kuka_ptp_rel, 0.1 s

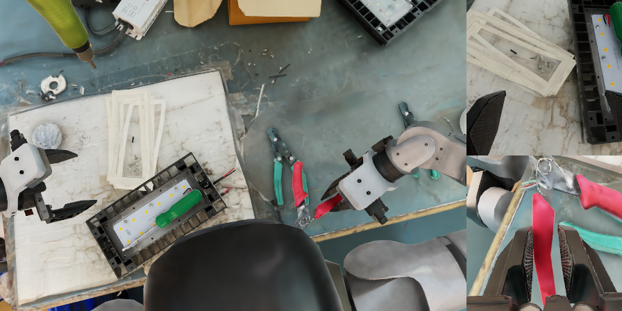R joints -34 -100 71 -11 31 -39 55, 104 -170 49, -26 66 -71, 93 37 0, 17. L joints -46 100 -64 7 -62 -10 -69, 229 214 93, 12 -73 -68, -96 -27 11, 82. Camera 93 0 663, 20 -5 -98, -23 -97 0

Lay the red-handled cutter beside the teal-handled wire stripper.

R: PTP_REL {A1 1.31, A2 -1.40, A3 0.94, A4 -0.51, A5 1.55, A6 -0.06, A7 -2.87}
R: GRIP(0.0)
L: GRIP(82.2)
